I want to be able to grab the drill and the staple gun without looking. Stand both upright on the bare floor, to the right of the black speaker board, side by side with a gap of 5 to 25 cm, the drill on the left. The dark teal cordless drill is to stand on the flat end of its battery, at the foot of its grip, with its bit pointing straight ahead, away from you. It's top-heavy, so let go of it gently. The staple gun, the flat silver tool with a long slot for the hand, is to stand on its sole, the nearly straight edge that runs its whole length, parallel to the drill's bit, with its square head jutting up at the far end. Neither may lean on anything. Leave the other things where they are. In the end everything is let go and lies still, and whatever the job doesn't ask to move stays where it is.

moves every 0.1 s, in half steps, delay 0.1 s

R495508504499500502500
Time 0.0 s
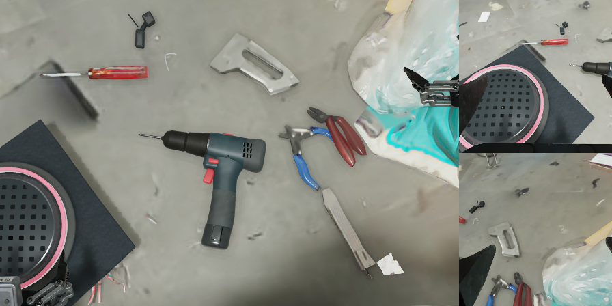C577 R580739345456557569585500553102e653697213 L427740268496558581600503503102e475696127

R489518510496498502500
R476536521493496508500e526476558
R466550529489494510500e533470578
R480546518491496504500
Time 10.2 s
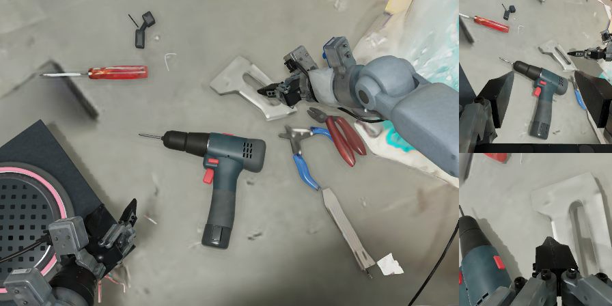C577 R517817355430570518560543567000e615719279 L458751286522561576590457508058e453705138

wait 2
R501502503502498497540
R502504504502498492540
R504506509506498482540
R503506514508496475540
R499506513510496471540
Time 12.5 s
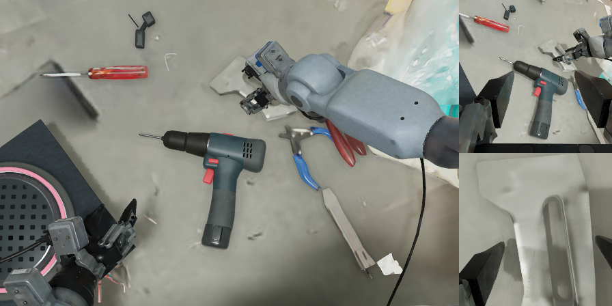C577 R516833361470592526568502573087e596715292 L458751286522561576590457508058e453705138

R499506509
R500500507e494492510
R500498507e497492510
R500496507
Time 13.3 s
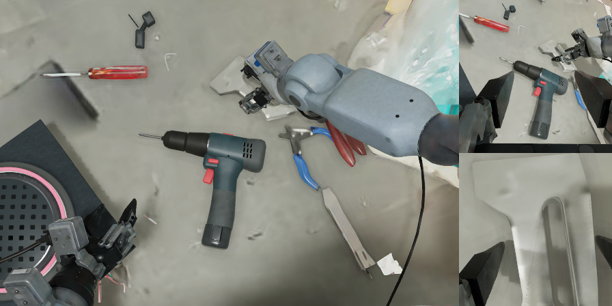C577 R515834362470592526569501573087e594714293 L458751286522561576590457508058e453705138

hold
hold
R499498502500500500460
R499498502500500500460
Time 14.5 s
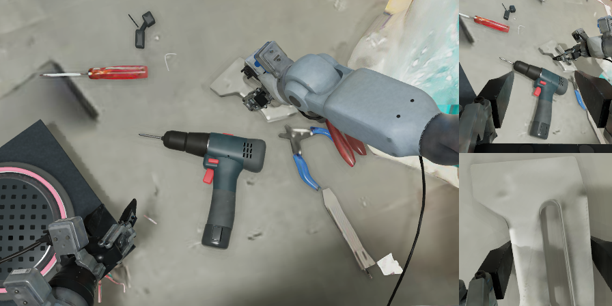C577 R516833362471592526568500573067e595714293 L458751286522561576590457508058e453705138

R492474505e510480518
R489474507e508476521
R490478513
R491482515
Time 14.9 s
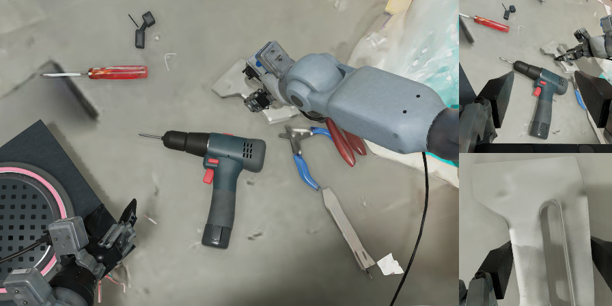C577 R517831361471592526568501573067e597712295 L458751286522561576590457508058e453705138

R491488511
R491490511
R491488511
R491488511
R492490509
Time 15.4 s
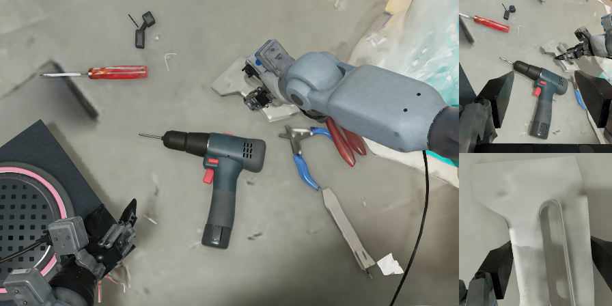C577 R516830361471592526568501573067e597711296 L458751286522561576590457508058e453705138

R497494505
R498498503
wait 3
R501492498 L503502502498500499500
R500484496 L507504504495498497500
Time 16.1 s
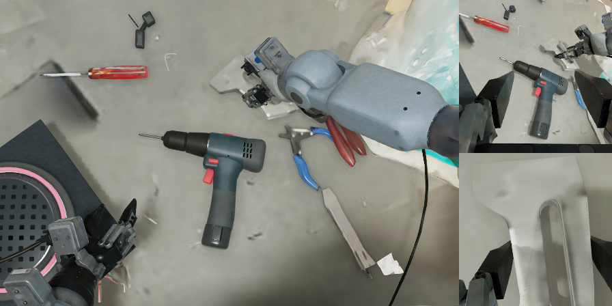C577 R516829362470592527568501573067e598710296 L458751286523561576590457508058e451705138

R503476488494500506490 L515506509489496496500e435486519
R503472479490500513490e539476509 L523506512484496495500e411482533
R509470473486502520490e550472506 L532508517482498494500
R510472468487502522490 L539510521479498492500
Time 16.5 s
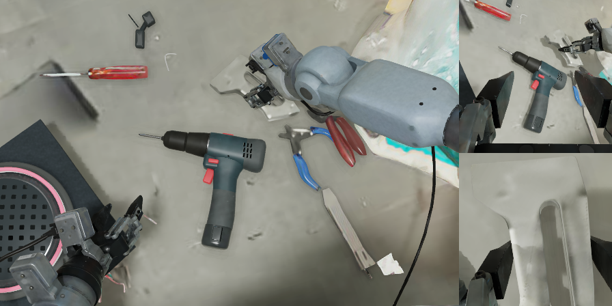C577 R516825360466591524569507572067e602708297 L460753287522566572588454515058e442703142

R510472457483504525490 L546512525480496490500e434524579
R508470444480506530490 L551514528479496492500e450536587
R508468435479506532490 L557520529479498492500
R510468432480506530490e561484476 L562518537484498492500
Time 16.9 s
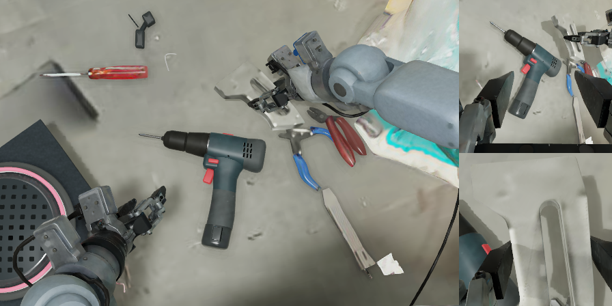C577 R518818353450585515568528568067e614705294 L469757290525576560583451527058e431709156

R506482455487504518490e534486490 L539510524491500495500e471516564
R505484449488502516490 L541510522491500495500e460502563
R502472434484504523490 L545524522486500496500
R505480445487504518490 L543516521490500497500
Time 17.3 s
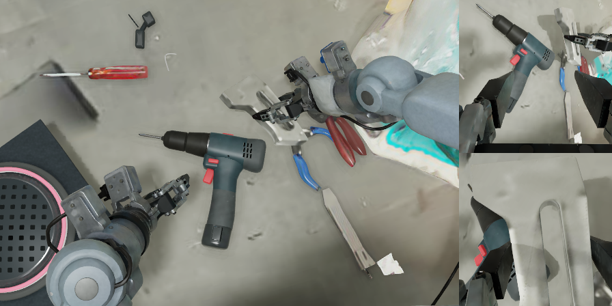C577 R520812342435576508564548560067e624702290 L480761296528581552580451534058e427716173

R503484444487504518490 L541516522492500498500e487510560
R498470436485506526490 L551520524490500497500e485510572
R502478443486504520490 L539520516492502498500
R502482438487504518490 L545520518492502498500
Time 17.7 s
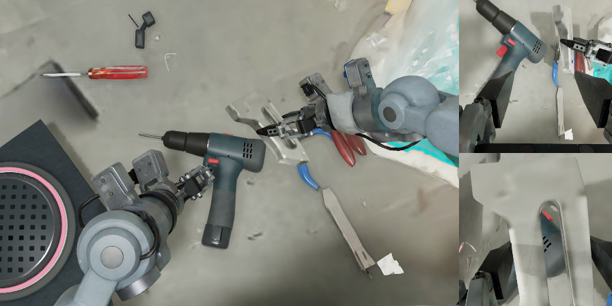C577 R521808332425566504558562553067e632701284 L489765300530583546579451537058e427721186

R497472431485506526490 L550526521491502499500e503514565
R497480438486504520490 L545518518495502497500e487498557
R500486442487504518490 L535522516497504501500
R496478449488506521490 L540526515496504502500
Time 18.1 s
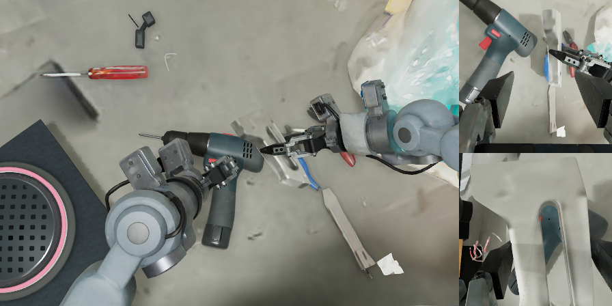C577 R522805323418557502552572546067e636701280 L498768303532585542578451538058e428723196

R497482447488506521490 L541524513495504501500e507506546
R499490462491502511490e511510474 L521514508e487490534
R499492471492502509490 L511514509501502503500
R497488477495504513490 L514518508
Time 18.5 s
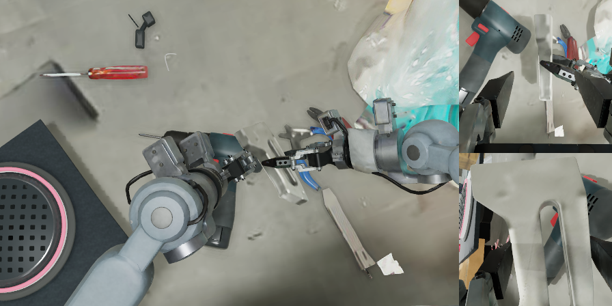C577 R521801315412547502544581539067e639702275 L505772306533586539580453537058e430725204

R498492473493504512490 L516518508500502500500
R501498475493502508490 L512514507e490494520
R498494480495502509490 L509512505501502503500e488490521
R499494483495502509490 L505510503
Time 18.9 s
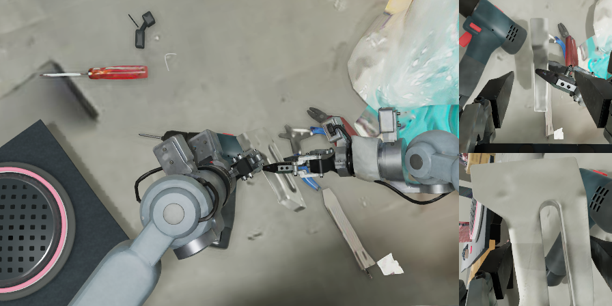C577 R521800312409541503540584536067e640703272 L509775307533586539580452536058e430725206

R499496483496502507490 L504510505
R497496482496502507490 L506510506
R495494481496502507490 L504512505
R496496484495500504490 L502508504e491494511
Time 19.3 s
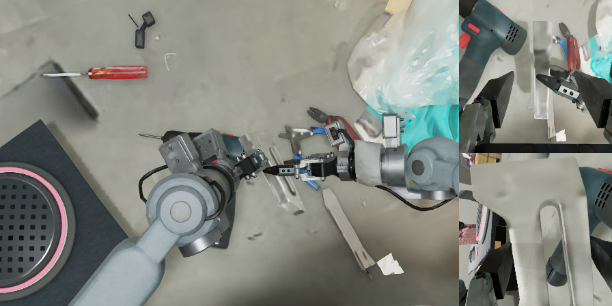C577 R521799310408538505537586534067e640704271 L510777308533586539581453535058e430725208

R497496486 L501504503e489492510
R497494489 L496502502
R496494491
R496494491
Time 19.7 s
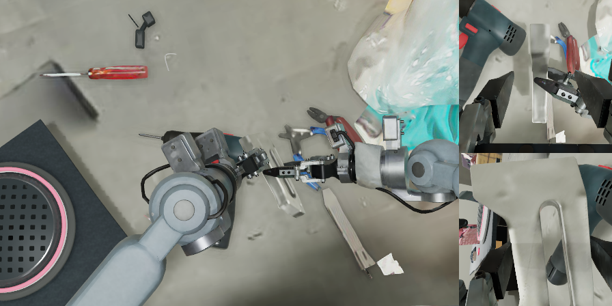C577 R521800310408538504537587533067e640704271 L510778309533586539581453535058e430724209

R496494491
R498496492
R500498493
R500500496
